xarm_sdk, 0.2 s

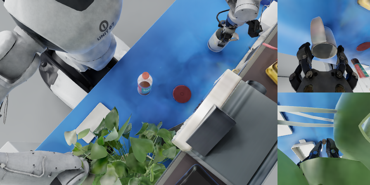R 352 -364 56, 16 14 -98, 98 -12 14, 13. L 401 433 115, 0 0 -100, 45 -89 0, 81. Camera 432 -190 1050, -15 18 -97, 76 65 0
right.set_servo_cartesian([352.0, -364.4, 55.8, 171.8, -9.3, 84.2])
right.set_gripper_position(93)
left.set_servo_cartesian([400.8, 432.6, 114.5, -179.9, 0.1, 26.8])
left.set_gripper_position(570)

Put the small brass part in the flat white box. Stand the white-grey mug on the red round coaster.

right.set_servo_cartesian([342.7, -372.7, 56.0, 173.2, -8.7, 84.1])
right.set_gripper_position(0)
left.set_servo_cartesian([403.1, 407.0, 114.6, -179.9, 0.1, 16.7])
left.set_gripper_position(427)
